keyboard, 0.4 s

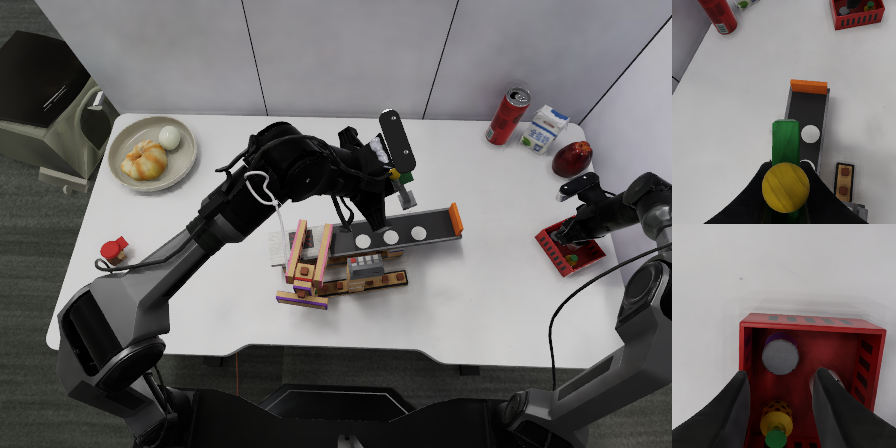R 470 788 342, -8 98 16, 88 0 48, 31. L 72 524 304, 56 76 32, 31 16 -94, 10. Camera 859, -1 91 42, 100 1 0

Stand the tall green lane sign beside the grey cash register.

R> x1 L> d13 f44 s12 k3 e3 j5 x10
